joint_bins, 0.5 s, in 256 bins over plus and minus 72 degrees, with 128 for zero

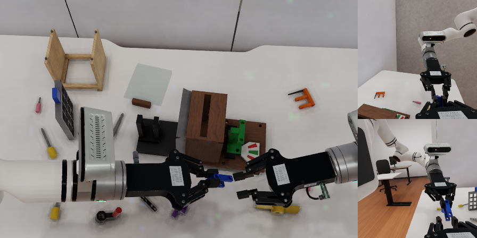R joints 39 97 -112 -33 -52 -94 67, 277 -43 199, -17 95 -25, 99 16 -5, 25. L joints -10 -95 113 85 -120 -57 91, 281 7 215, 15 -95 -29, -98 -18 9, 11. Camera 94 51 776, 46 2 -89, 4 -100 0

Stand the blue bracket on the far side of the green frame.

128 128 128 128 128 128 128 102 130 125 128 128 128 127 135 0
